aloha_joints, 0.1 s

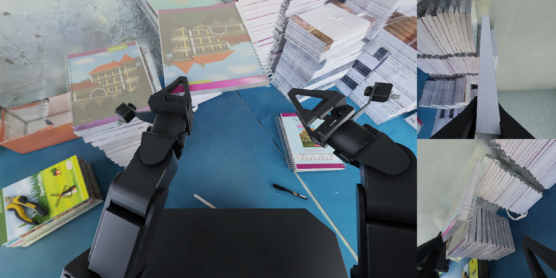R joints 9 10 -4 -131 -67 -17 46, 470 -163 484, 83 54 -15, 20 -54 -82, 99. L joints -4 -3 -22 128 90 31 12, 507 79 504, 98 -18 5, -5 0 100, 17. Torso joints 318. Base. Camera 218 27 784, 49 0 -87, 0 -100 0
[-0.065, -0.047, -0.392, 2.238, 1.570, 0.544, 0.216, 0.17, 0.163, 0.177, -0.074, -2.282, -1.174, -0.288, 0.809, 0.99, 0.318, 0.000, 0.000, 0.000]

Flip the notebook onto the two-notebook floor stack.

[-0.065, -0.047, -0.392, 2.238, 1.570, 0.544, 0.216, 0.00, 0.163, 0.065, -0.027, -2.302, -1.167, -0.366, 0.771, 1.00, 0.318, 0.000, 0.000, 0.000]
